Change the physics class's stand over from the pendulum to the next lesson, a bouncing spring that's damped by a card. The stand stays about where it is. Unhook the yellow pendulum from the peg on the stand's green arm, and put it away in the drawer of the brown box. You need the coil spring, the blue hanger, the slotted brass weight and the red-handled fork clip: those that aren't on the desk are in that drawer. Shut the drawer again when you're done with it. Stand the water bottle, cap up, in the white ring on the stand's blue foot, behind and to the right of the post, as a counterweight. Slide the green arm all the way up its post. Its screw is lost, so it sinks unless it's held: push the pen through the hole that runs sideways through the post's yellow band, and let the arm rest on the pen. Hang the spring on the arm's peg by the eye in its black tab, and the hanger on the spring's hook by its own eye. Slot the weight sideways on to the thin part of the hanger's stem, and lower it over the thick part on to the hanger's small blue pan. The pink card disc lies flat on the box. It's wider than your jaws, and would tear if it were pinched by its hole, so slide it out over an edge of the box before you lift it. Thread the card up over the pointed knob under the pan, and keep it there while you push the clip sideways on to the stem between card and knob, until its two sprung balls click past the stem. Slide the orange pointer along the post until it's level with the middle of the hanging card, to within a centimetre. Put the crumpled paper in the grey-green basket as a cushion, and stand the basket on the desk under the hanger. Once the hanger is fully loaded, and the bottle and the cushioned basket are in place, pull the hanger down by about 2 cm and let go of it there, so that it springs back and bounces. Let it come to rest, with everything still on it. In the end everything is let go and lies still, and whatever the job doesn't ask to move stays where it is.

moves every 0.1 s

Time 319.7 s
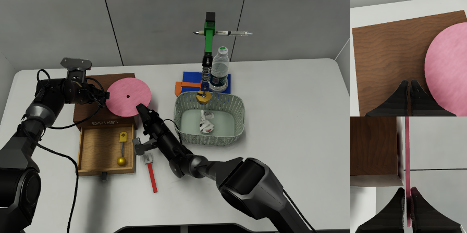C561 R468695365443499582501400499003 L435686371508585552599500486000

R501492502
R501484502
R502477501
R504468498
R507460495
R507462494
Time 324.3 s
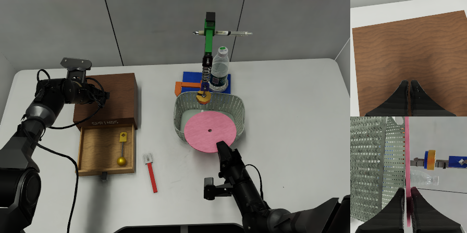C561 R526683328471521594494402520003 L435686371508585552599500486000

R509494498
R509493498502501502498
R508493499
R505493499
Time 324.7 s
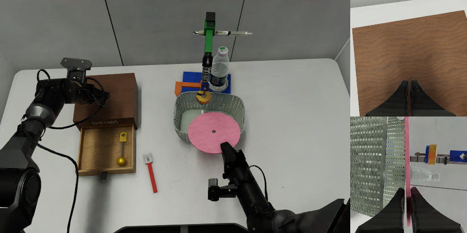C561 R528683327472521594494402520003 L435686371508585552599500486000

R504493500
R502493500
R502493500
R501493500
R501493500
R501493500
R501493500
R501493500
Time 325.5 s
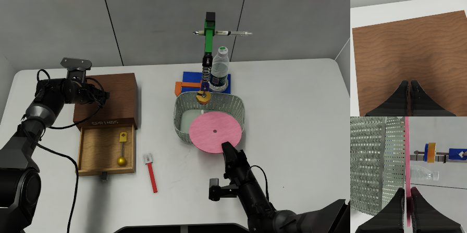C561 R529683327472520594494402519003 L435686371508585552599500486000

R501494500
R501497500
R500498500
hold
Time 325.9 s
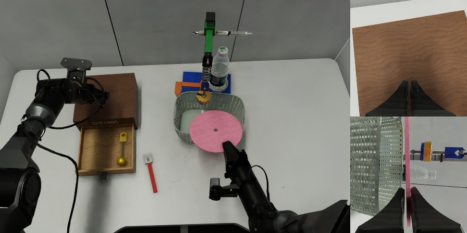C561 R529682328472519594496402518003 L435686371508585552599500486000

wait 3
R497502509
R494504519
R491505526501500501498
R489508528
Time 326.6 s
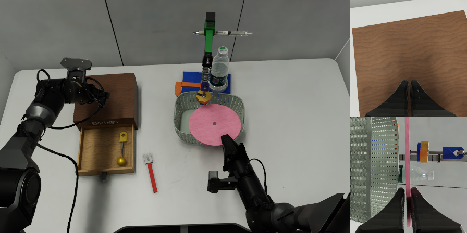C561 R528681333472516595497401516003 L435686371508585552599500486000

R489510527500499500498
R489510527
R489511526500499500498
R490511524500499500498
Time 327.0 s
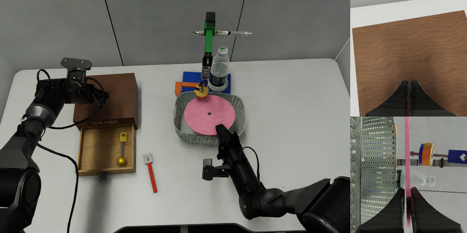C561 R525683342472515595497401514003 L435686371508585552599500486000

R492510517
R493508515500500500498
R494507514
R494507514500500500498
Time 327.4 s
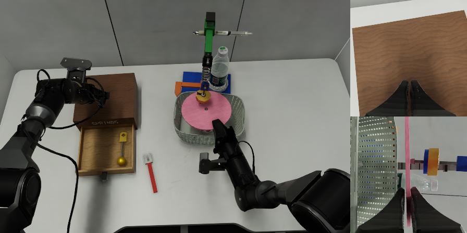C561 R524685346472514595497401514003 L435686371508585552599500486000

R495506512
R495506511500499500498
R495506510
R495507510
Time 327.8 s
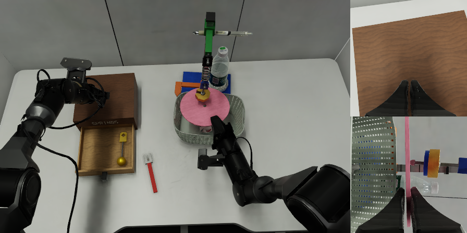C561 R523685349471513595497401512003 L435686371508585552599500486000

R495507510500500500498
R496506508
R497505505
R498504503
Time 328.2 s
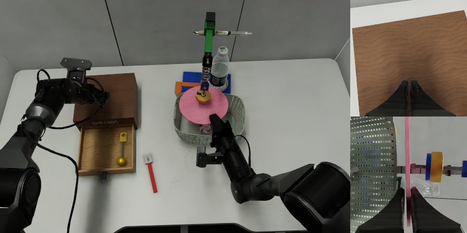C561 R522686351472512595497401512003 L435686371508585552599500486000

R498504503
R498504503
R498504503
R498504503
R498504502
R498503502
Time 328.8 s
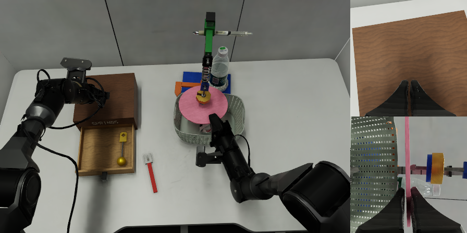C561 R522686351472512595497401512003 L435686371508585552599500486000

R499502501
R499502500
R499502500
R499502500
R499502500
R499502500
R499502500
R499502500
R499502500
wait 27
R500498501 L508504488499498500507
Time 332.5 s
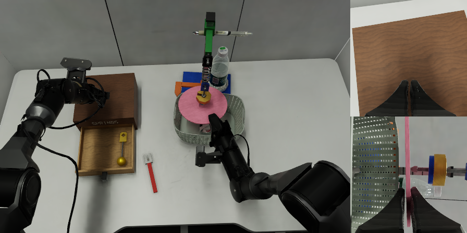C561 R522687351472513595497401513003 L435686371507585552599500486001

R499496502 L517508476498496500507
R499496502 L515506480499497500506
R499495501501500500498 L518505478499497500509
R500493501 L520506475499496500508
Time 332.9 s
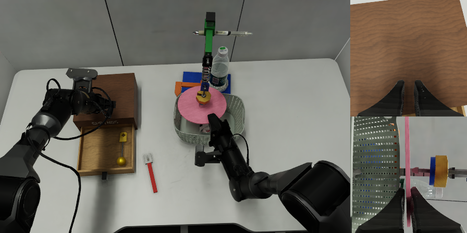C561 R521687352471514595497401513003 L440688363506586550600499491009

R500491501503500501498 L524508468498494500500
R501491501 L519506477499496501500
R501490500 L518506477499496500507
R501488500503500501498 L520507474499495500507
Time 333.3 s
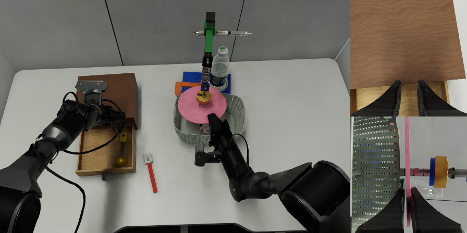C561 R521687352471514595497401513003 L447691354503588548600499496016

R501487500503500501498 L524509468498494500500
R501487500503500501498 L519507476499496500500
R501488500503500500498 L518507476499496500508
R501487500503500500498 L520508473499495500508
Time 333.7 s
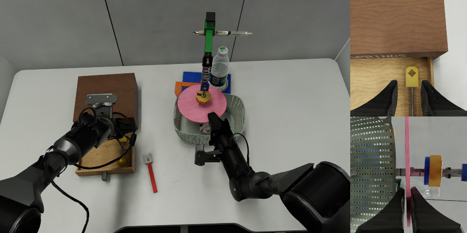C561 R521685352471512595498401512003 L453694345500589546600499502023

R501487499503500500498 L524509468498494500500
R501488499503500500498 L518507475499496500500
R501488499503500500498 L517507474498496500507
R502488498503500500498 L517509470498495501507
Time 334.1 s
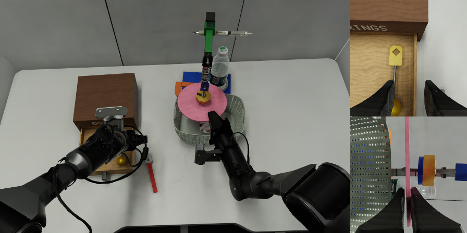C561 R521684352471511595499401511003 L461696336499589545600498506029

R502486498503500500498 L521510465497494501500
R502488498 L515508473498495501500
R502489497 L514508473498494502500
R502490497502500499498 L516509470497494502500
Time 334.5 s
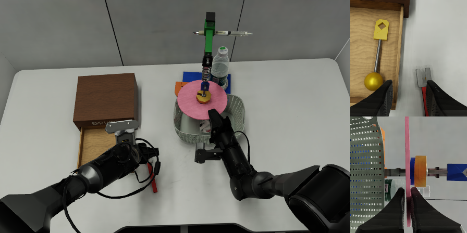C561 R521681352471509595499400509003 L468699327498590544599497512031

R503490497 L519510465497493502500
R503492497 L512509472497495502500
R503492497502500500498 L510509475498495502500
R503492497 L509509478498496503500
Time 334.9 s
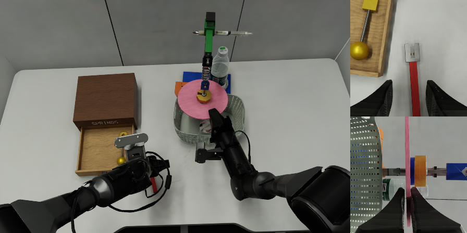C561 R521680352471509595499400509003 L475700318497591542598495517031

R503491497 L509509478498496503500
R502490497 L506509481498497504500
R502490497 L504509484498497504500
R502491498 L501508487498498504500
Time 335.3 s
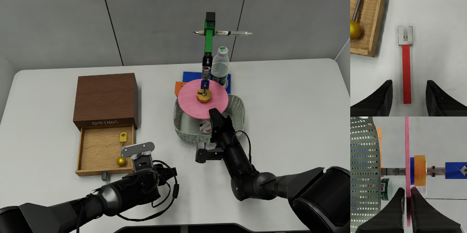C561 R522679351471509595500400509003 L479702313496591540598495521031

R502492498 L500508489498498504500
R502493498 L499508490498498504500
R502492498 L499508490498498504500
R502492498 L499508490498498504500
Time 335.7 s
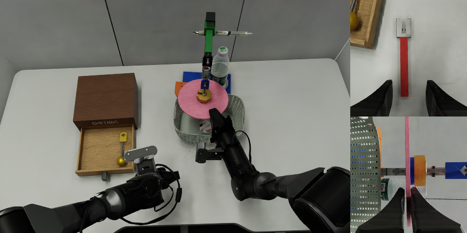C561 R522679351471509595500400509003 L480702310496592540597495522031

R502493498 L500507490498498504500
R502493498 L499507492498499504500
R502493498 L497506494499499504500
R502493498 L497505497499499504500
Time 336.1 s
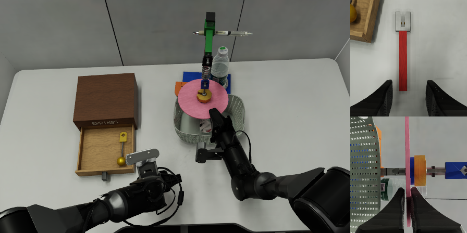C561 R522679351471509595500400509003 L481703309495592539597496523031

R502493498 L496504497499499504500
R502493499 L495504498499499504500
R501495499 L496504498499500503500
R501496500 L497504498499500503500
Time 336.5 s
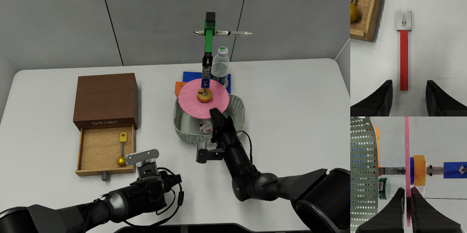C561 R522678351471508595499400508003 L481703309494592539597496523031

R501497500 L497504498499500503500
R500497500 L497504498499500503500
R500497500 L497504499500500503500
R501497500 L497504499500500503500
R500497500 L497503499500500503500
R500497500 L497503499500500503500
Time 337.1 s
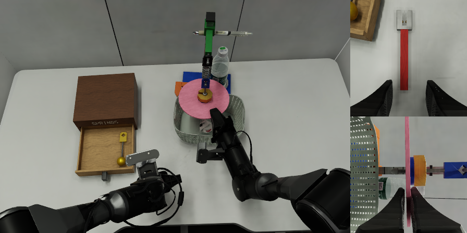C561 R522678351471508595499400508003 L481703308494592538597496523031

R500497500 L497503499500500503500
R500497500 L497503499500500503500
R500497500 L497503499500500503500
R500497500 L496502499500500503500
R500497500 L497502500
R500498500 L497501500
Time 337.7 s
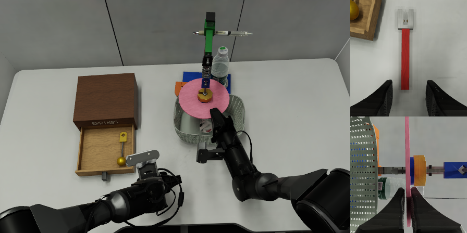C561 R522678351471508595499400508003 L481704308493592538597498524031

L498501500
L498501500
L498501500
L498501500
L498501500
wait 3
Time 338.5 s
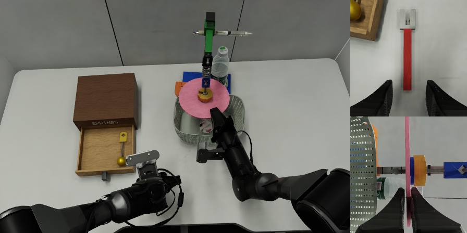C561 R522678351471507595499400508003 L480704308492592538597499523031

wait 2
L499510501
L498521502
L498527502
L499529502
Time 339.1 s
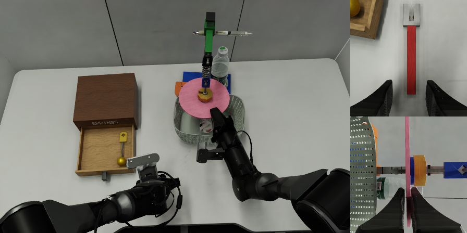C561 R522678351471507595499400507003 L479710308490592538597501524031

L500523502
L501519501
L501514501
L501512500
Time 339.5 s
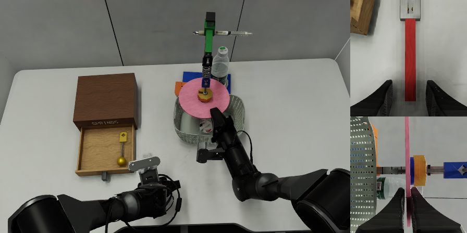C561 R522678351471507595499400507003 L479716309491592539597500523031

L500510500
L500509500
L500506500
L500504500
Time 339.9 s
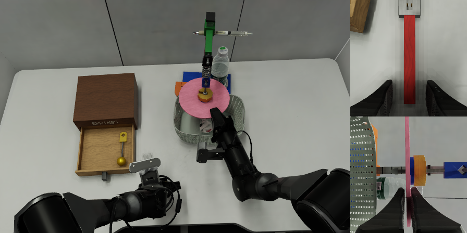C561 R522678351471507595499400507003 L479718309491592539597500523031

L499503499
L499502499
L499502499499499499469
L500502500499500499469
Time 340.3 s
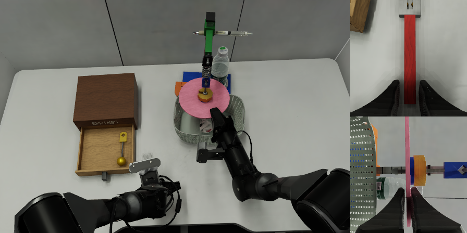C561 R522678351471507595499400507003 L479718309491592539597500523014

L500502500499500499483
L500502500499500499490
L500502500499499499490
L500502500499499499490
L499492500
L499482500
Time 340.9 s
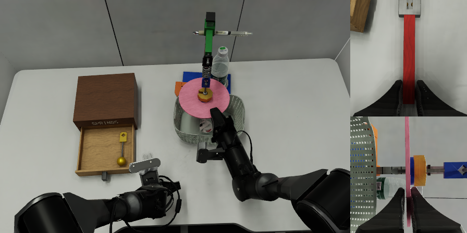C561 R522678351471507595499400507003 L479718308491592538597500523012

L499468500
L500456502
L501450502
L500450501
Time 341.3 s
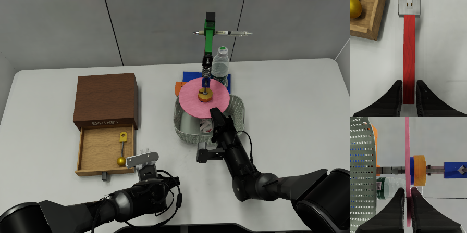C561 R522678351471507595499400507003 L479706308490592538597501524012

L500460501
L501469500
L502481500
L503488501
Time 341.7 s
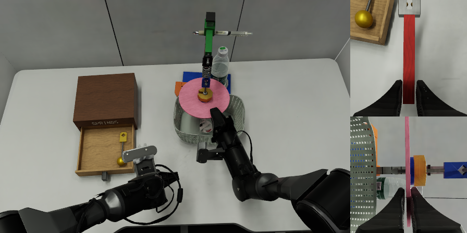C561 R522678351471507595499400507003 L478698308489592537597502524012

L503492501
L504493501
L504493501
L504493501
L504493501
L504493501
L503494501
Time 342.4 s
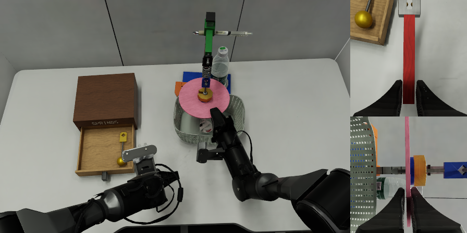C561 R522678351471507595499400507003 L479697308490592538597500525012

L502496501
L501498500
hold
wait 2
L500497503500505500490
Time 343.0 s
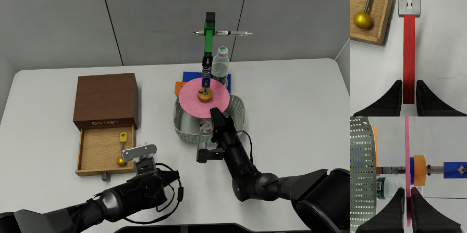C561 R522678351471507595499400507003 L479696308491592538597500524012

L500494506500510500490
L500491511500517499490
L500490514499520499490
L502489516499523498490
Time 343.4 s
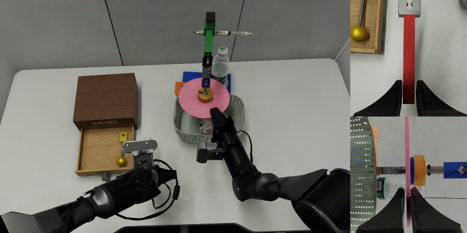C561 R522678351471507595499400507003 L478693311497593537600501507012

L503488516499524498490
L504487517500525498490
L504486517501525498490
L504486517501524497490
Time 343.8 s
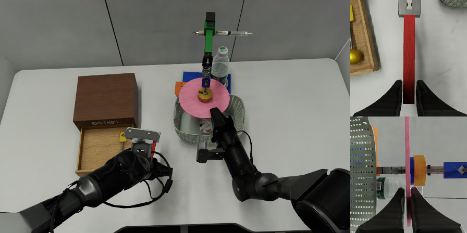C561 R522678351471507595499400507003 L478690315507594534598500479012

L504486517501524497490
L504485518500524497490
L504485518501524497490
L503486517500524498490
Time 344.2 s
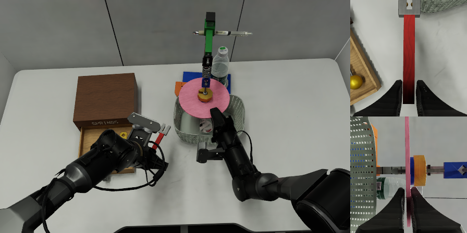C561 R522678351471507595499400507003 L479685320519594530589497454012

L501489515499524499490
L502492515499523500490
L503494515498522500490
L510495520498518500490
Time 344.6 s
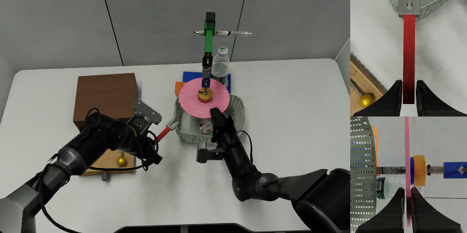C561 R522678351471507595499400507003 L480680325527594523573496432012

L517496524498515500490
L522499526499509500490
L522502523499504499490
L519503518
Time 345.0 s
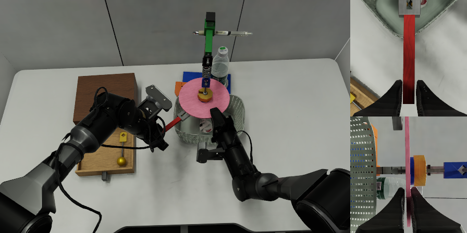C561 R522678351471507595499400507003 L486678333529594520566495425012

L517504514
L515504511
L513504510
L511504509
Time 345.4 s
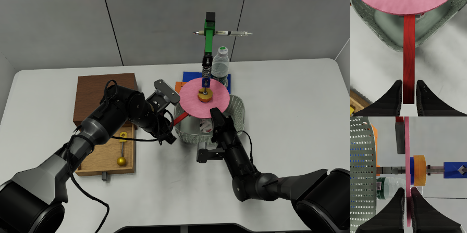C561 R522678351471507595499400507003 L490678337530594519565495424012

L507504506
L506505506
L506505507
L507504508
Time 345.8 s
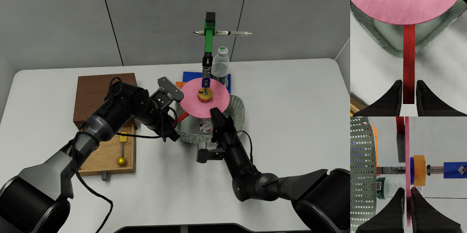C561 R522678351471507595499400507003 L493678338530594519565494424012

L507504508
L505504506
L503504505
L502504503
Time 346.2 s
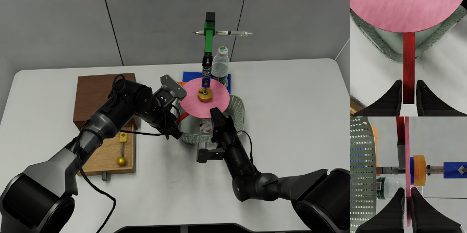C561 R522678351471507595499400507003 L494678340530594518565494424012

L501504503
L501504503
L501505503
L501505503
L501504503
L501504503
L501505503
L501505503
L501504503
L501505503
L501505503
L501504503
L501505503
L501505503
L501504503
L501504503
L501505503
L501505503
L501504503
L501504503
L501505503
L501505503
L501505503
L501505503
L501504503
L501503503
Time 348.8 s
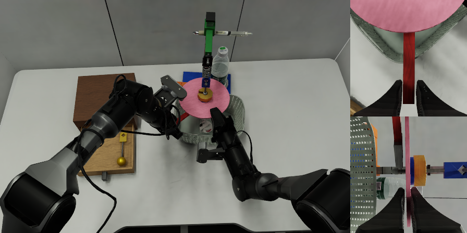C561 R522678351471507595499400507003 L494679340530594518566494425012

L501502503
L501501502
L501501502
L501501502
L501501502
L503500504
L506499507502499500490
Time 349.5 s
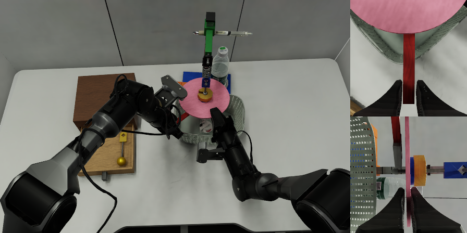C561 R522678351471507595499400507003 L494679340529594518566494425012

L508499508
L508499508
L508500507
L507501506
